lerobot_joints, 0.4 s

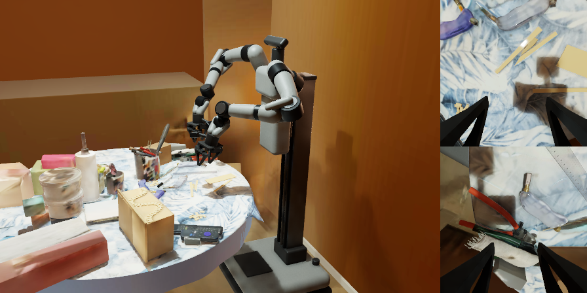R joints -60 69 -82 -128 -20 25 -62, 331 -168 130, 2 0 -100, 87 49 1, 53. L joints -36 62 -47 -131 33 70 -16, 405 169 141, 27 -13 -96, -83 -53 -16, 69. Camera 908 1767 825, -32 -88 -34, -94 34 0
{"right_j1.pos": -60.5, "right_j2.pos": 68.6, "right_j3.pos": -81.6, "right_j4.pos": -128.0, "right_j5.pos": -19.9, "right_j6.pos": 24.5, "right_j7.pos": -62.5, "right_grip.pos": 59, "left_j1.pos": -36.0, "left_j2.pos": 61.7, "left_j3.pos": -47.0, "left_j4.pos": -131.4, "left_j5.pos": 33.1, "left_j6.pos": 70.3, "left_j7.pos": -15.8, "left_grip.pos": 76}

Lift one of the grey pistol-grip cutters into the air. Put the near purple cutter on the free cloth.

{"right_j1.pos": -60.2, "right_j2.pos": 65.1, "right_j3.pos": -80.6, "right_j4.pos": -121.6, "right_j5.pos": -26.2, "right_j6.pos": 8.2, "right_j7.pos": -63.8, "right_grip.pos": 61, "left_j1.pos": -25.4, "left_j2.pos": 51.9, "left_j3.pos": -34.5, "left_j4.pos": -125.0, "left_j5.pos": 48.5, "left_j6.pos": 71.1, "left_j7.pos": 7.6, "left_grip.pos": 78}
